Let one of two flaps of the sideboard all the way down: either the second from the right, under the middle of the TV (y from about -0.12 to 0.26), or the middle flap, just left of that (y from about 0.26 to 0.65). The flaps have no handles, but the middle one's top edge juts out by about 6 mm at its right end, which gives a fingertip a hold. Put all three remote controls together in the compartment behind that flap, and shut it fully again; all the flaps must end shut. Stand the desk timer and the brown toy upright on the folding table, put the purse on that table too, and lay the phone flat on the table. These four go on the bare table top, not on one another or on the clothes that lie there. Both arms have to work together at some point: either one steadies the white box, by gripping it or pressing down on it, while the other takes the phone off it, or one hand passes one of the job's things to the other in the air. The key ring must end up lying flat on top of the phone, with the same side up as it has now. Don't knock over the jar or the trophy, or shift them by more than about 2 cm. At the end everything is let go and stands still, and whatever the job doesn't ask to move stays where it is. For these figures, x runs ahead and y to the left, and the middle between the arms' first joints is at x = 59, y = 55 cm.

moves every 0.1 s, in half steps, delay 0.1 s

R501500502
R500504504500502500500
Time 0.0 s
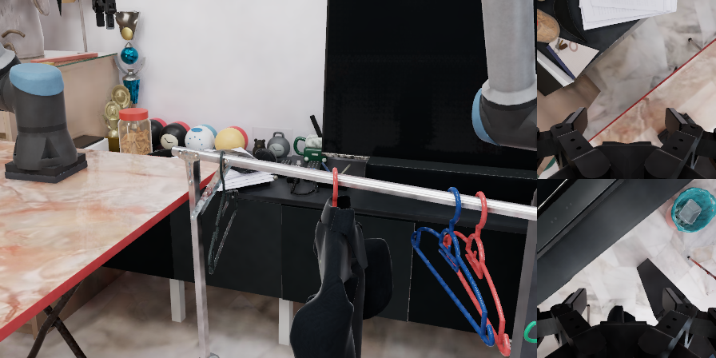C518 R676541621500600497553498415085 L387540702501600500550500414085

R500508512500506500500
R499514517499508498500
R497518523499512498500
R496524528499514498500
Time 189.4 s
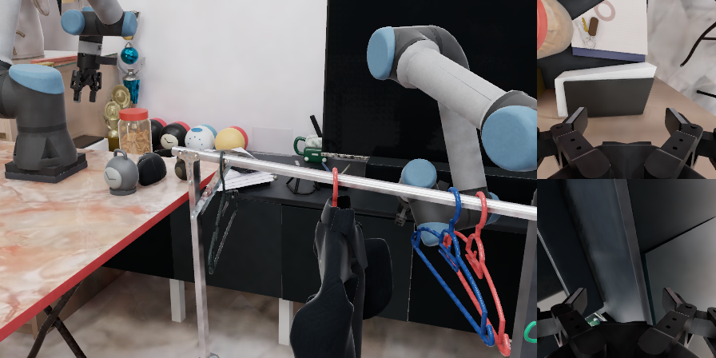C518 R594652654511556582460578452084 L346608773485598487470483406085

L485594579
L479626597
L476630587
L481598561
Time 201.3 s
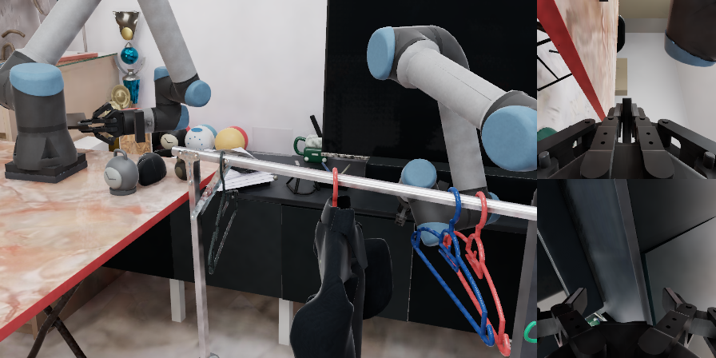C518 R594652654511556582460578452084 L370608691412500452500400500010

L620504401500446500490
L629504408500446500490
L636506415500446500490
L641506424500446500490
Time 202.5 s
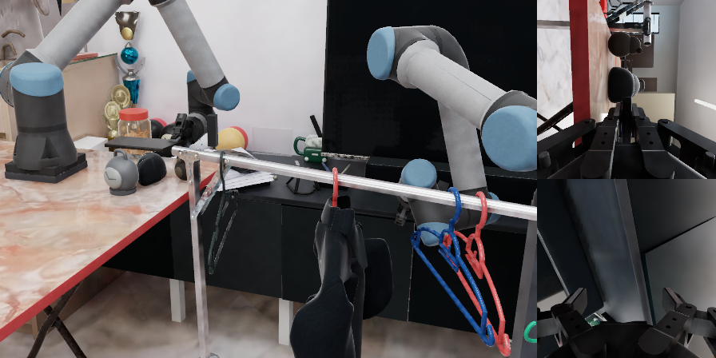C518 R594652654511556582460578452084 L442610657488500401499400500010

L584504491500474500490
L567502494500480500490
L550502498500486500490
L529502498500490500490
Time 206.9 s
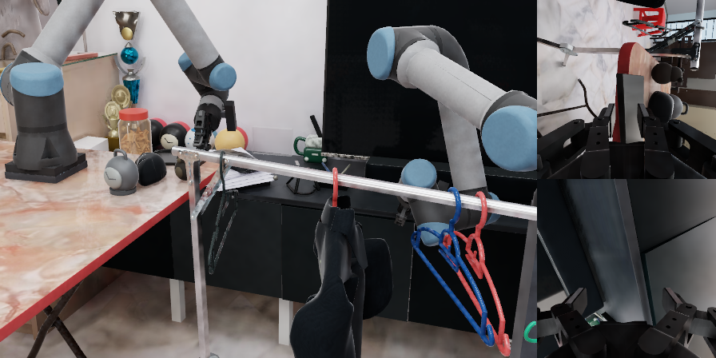C518 R594652654511556582460578452084 L452615664487545412492411456026

L485488479528512497500
L488490472517506497500
L490494469509502499500
L492496467
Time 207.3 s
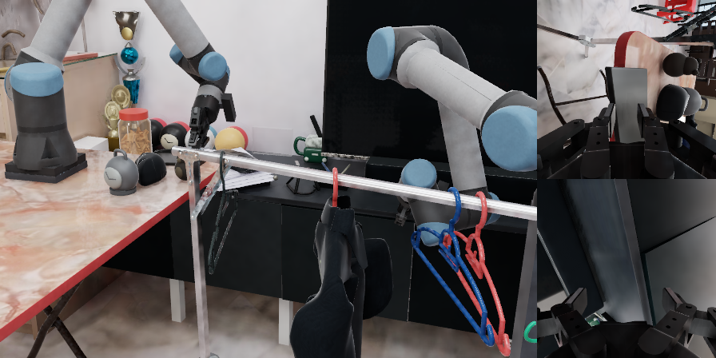C518 R594652654511556582460578452084 L450614659483556419488417445026

L493496474
L494496475
L493496474
L492496467
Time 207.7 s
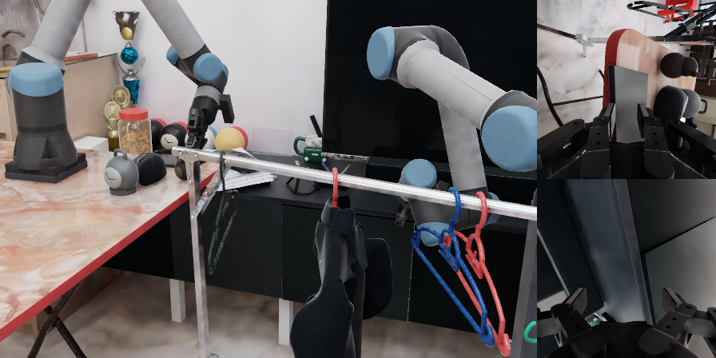C518 R594652654511556582460578452084 L449614654483556419489417445026

L494496475
L496498486
L500496496
L500468523500504496500
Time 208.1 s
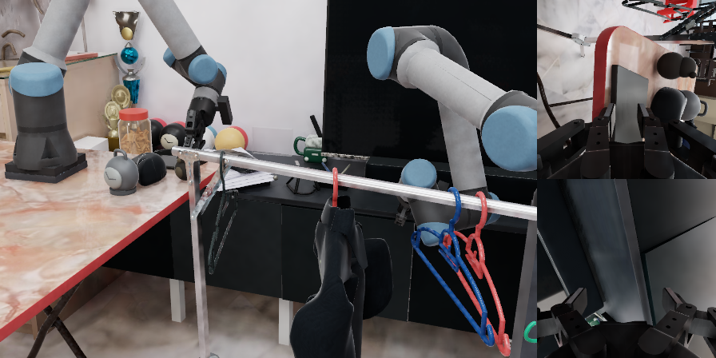C518 R594652654511556582460578452084 L448614651483556419489417445026

L503440547499508494500
L494428560499522487514
L486436551501532483514
L479440546503540477523
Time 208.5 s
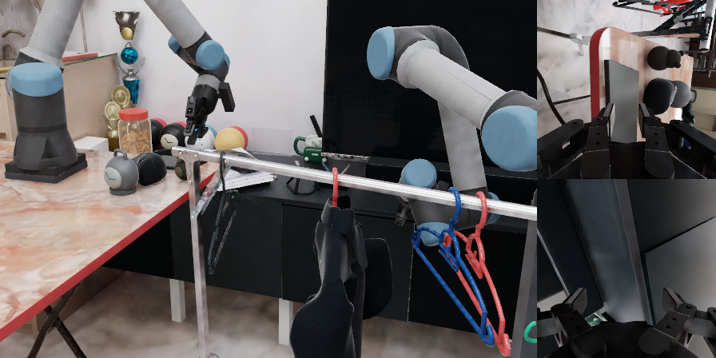C518 R594652654511556582460578452084 L447603660477557421477418448039

L479440546503538477511
L478438549502538476519
L480440547503538477510
L480440547503540477519
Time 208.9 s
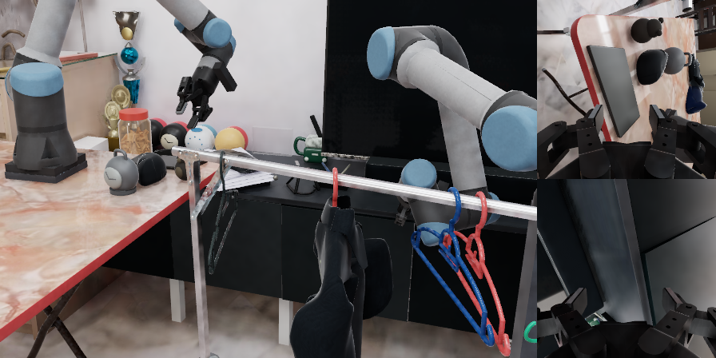C518 R594652654511556582460578452084 L443593668467562429453424455060

L479440546501540478511
L478442544501538478519
L479444543501536478510
L487464529502522487508
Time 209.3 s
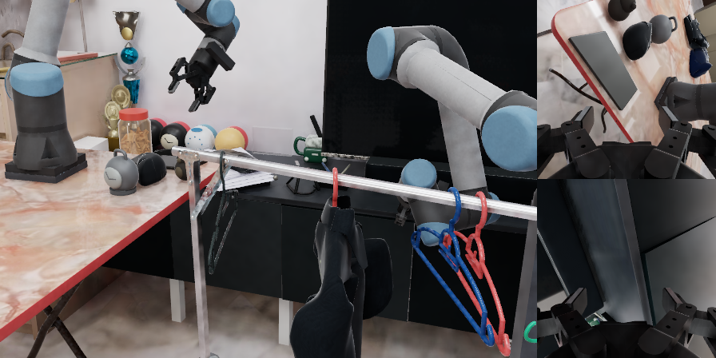C518 R594652654511556582460578452084 L440583676459567439434431469080

L494482513500508493500
L498496501
L498496501
L498496501
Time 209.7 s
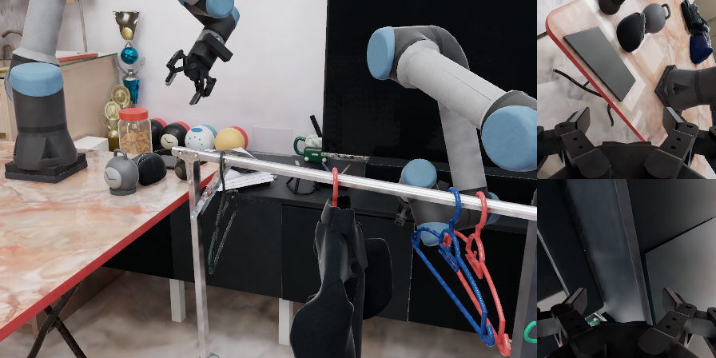C518 R594652654511556582460578452084 L439581677458569440431433471079

L498496501
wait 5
L499502503
L497508511500502496500
L494520525500506488500
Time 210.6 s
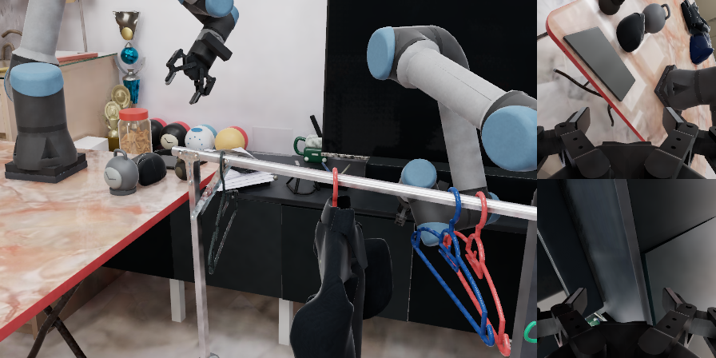C518 R594652654511556582460578452084 L439581678459569440431434471079

L492532537499510479500
L488540549499512475500
L484548559500514469500
L479556569503518466500
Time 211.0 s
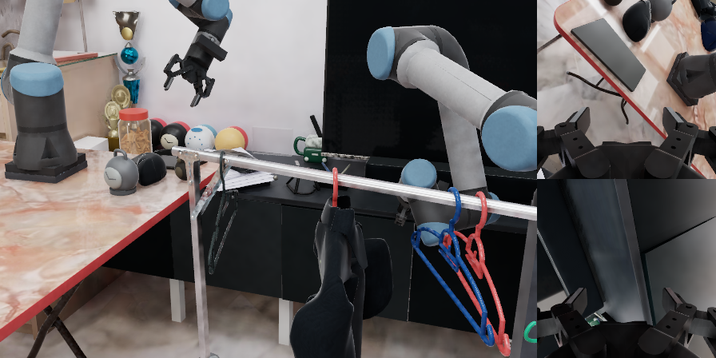C518 R594652654511556582460578452084 L437587686466575443419446477079

L472560578505520462500
L466562586507524461500
L460564592509526462500
L455566595512530462500
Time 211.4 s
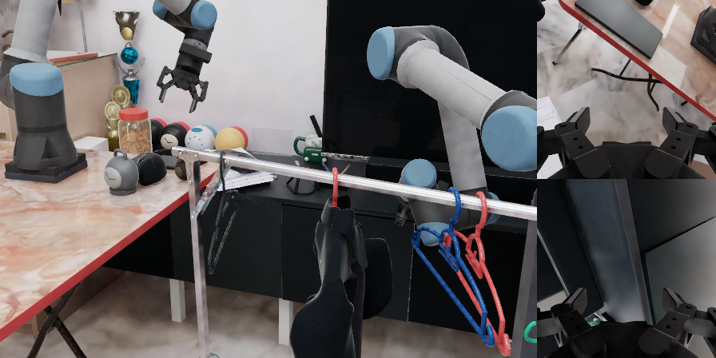C518 R594652654511556582460578452084 L432597702479584450406469488079

L446564596517530462500
L437560597519532462500
L430556596520532464500
L424552595523534469500
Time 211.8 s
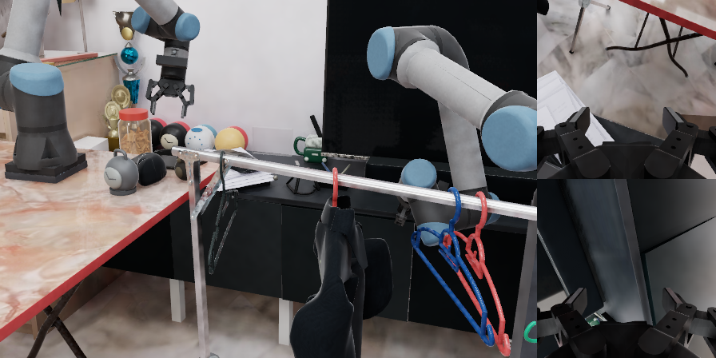C518 R594652654511556582460578452084 L421608720492593464400494505079

L420548591526534473500
L414542585526534477500
L411538577526534482500
L410532571527532486500
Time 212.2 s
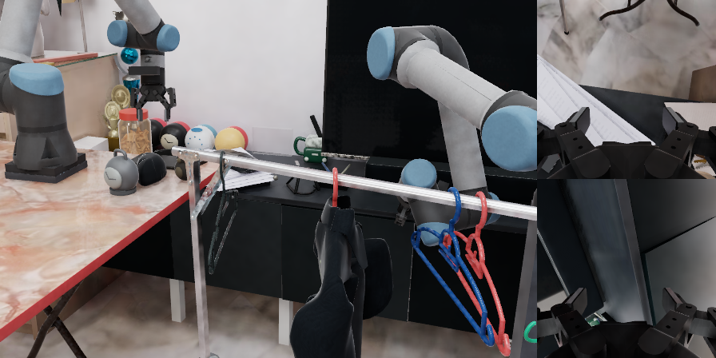C518 R594652654511556582460578452084 L406615736502598481404507527079

L412528563529530490500
L414522555526528493500
L418518545524524497500
L424514537521522499500
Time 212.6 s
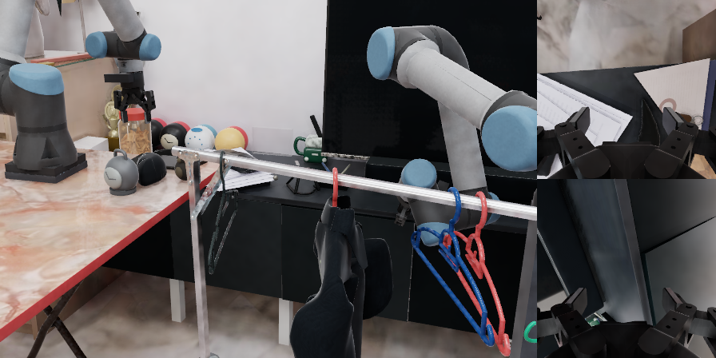C518 R594652654511556582460578452084 L391618747505600498411506545079

L433512529518518499500
L447510521514516501500
L460510515510510501500
L476508507505506501500
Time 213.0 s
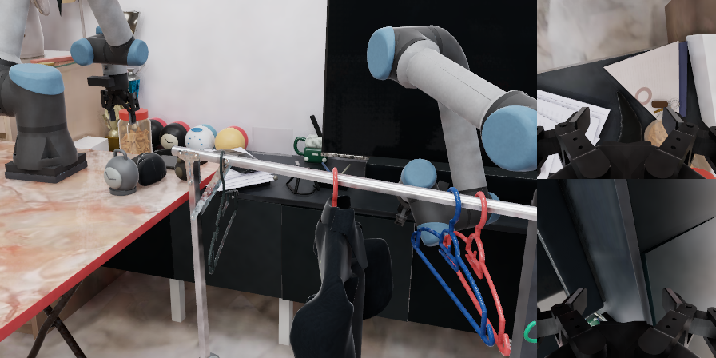C518 R594652654511556582460578452084 L381619752506600508416501554079

L489508502
L496506498
L499506498
L499504498
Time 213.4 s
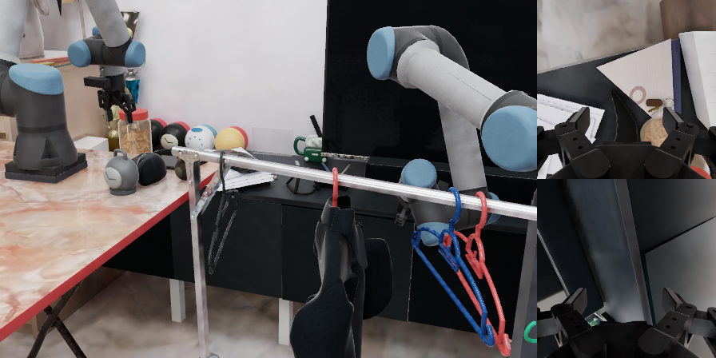C518 R594652654511556582460578452084 L379620753506599509417500555079

L499504498
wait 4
L498514515
L488546554502498499500
L475588597505496497500
L460620618507494496500
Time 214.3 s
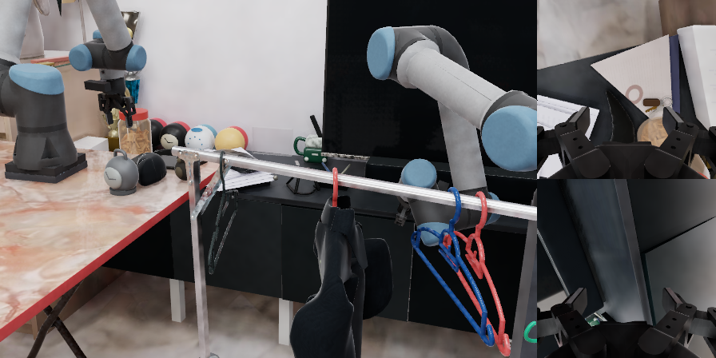C518 R594652654511556582460578452084 L377627761507599510416500554079

L455624607507494496500
L463594574503496498500
L481546535
L495510510
